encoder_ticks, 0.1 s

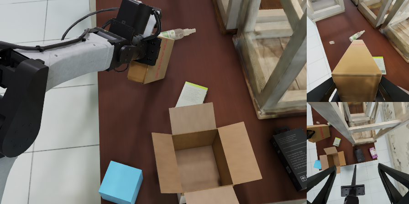R joints -14 78 99 -84 -6 -12, 278 -360 496, 48 0 -88, -1 -100 0, 98. L joints -29 135 100 -11 -5 -7, 538 27 219, 64 -26 -73, -36 -93 2, 46. Camera 0 -4 850, 51 2 -86, 1 -100 -1
1893,2932,3179,1094,1979,1915,98,1713,3589,3184,1923,1994,1972,46

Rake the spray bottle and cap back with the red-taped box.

1893,2932,3179,1094,1979,1915,98,1726,3681,3182,2278,1974,2000,0
